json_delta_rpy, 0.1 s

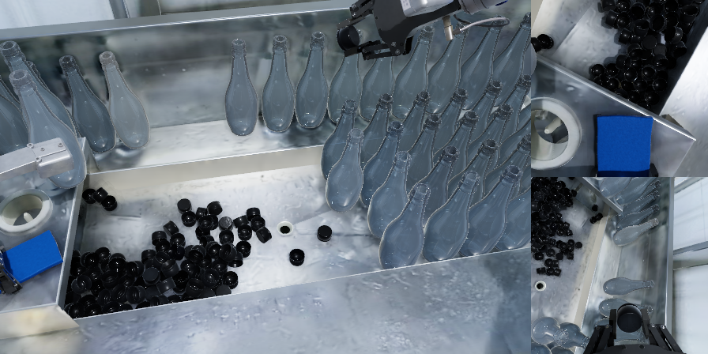R 587 -170 427, 42 67 -61, 72 16 67, 28. L 466 351 179, 2 1 -100, -88 -47 -2, 62. Camera 107 26 746, 63 -11 -77, -16 -99 0

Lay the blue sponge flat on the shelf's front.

{"right": {"grip": 0.24}, "left": {"grip": 0.37}}
